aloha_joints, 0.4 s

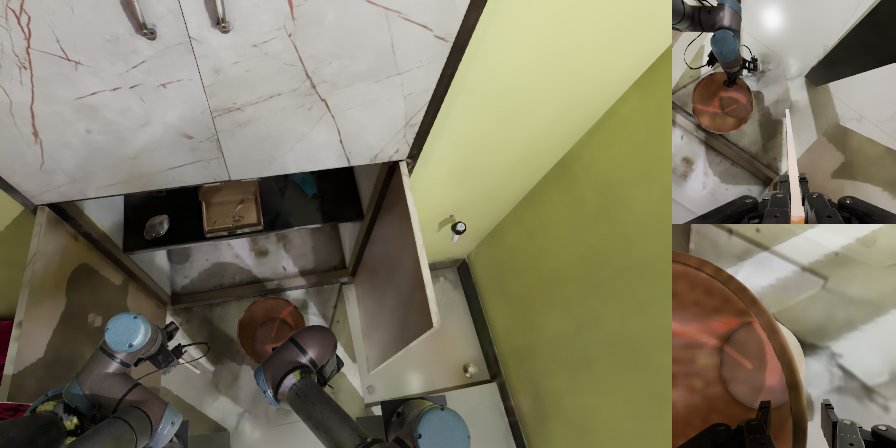R joints 128 38 61 -201 -97 -62, 275 39 243, 24 5 -97, -95 -17 -25, 44. L joints 53 -100 163 -153 -86 -76, 260 306 936, 6 5 -100, -64 77 0, 9. Camera 52 -32 2183, 38 -10 -92, -9 -99 7
[0.923, -1.754, 2.838, -2.668, -1.496, -1.333, 0.10, 2.241, 0.661, 1.059, -3.509, -1.685, -1.075, 0.50]

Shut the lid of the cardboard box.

[0.923, -1.754, 2.838, -2.668, -1.496, -1.333, 0.00, 2.254, 0.434, 1.465, -3.701, -1.691, -1.017, 0.50]
